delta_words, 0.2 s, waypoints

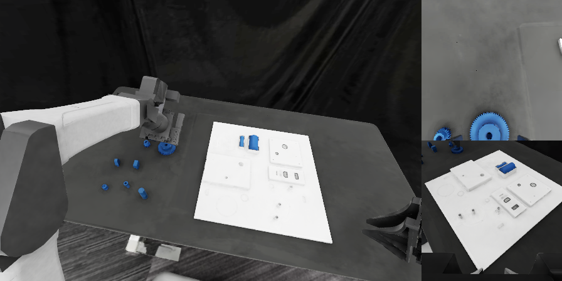R 390 432 95, -55 59 59, 74 2 67, 30. L -132 503 379, 11 85 51, 98 0 -21, 74. Camera 548, 4 79 61, 100 -5 0

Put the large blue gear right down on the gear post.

R right 0 tipaway 0 L right 1 down 22 away 6 tipaway 1 open 1
